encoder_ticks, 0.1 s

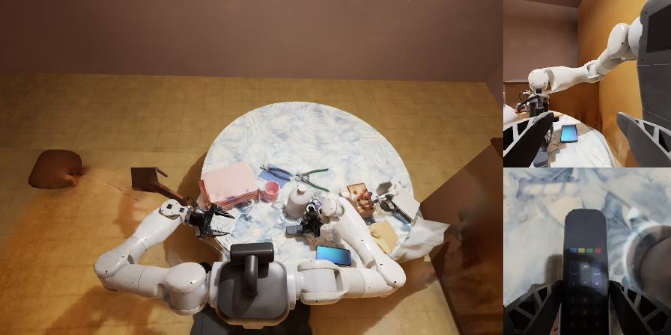R joints -85 -22 71 -105 3 12 75, 313 -266 40, -3 43 -90, 100 6 0, 44. L joints 39 -16 -15 -105 -78 -20 -77, 256 86 273, -33 -94 8, -94 33 -1, 64. Camera -153 5 1337, 54 -2 -84, -4 -100 -1
1079,1799,2860,848,2078,2185,2899,44,2486,1863,1878,851,1166,1815,1170,64

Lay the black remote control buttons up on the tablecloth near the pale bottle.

1087,1782,2844,868,2063,2175,2894,32,2486,1863,1878,851,1166,1815,1170,65
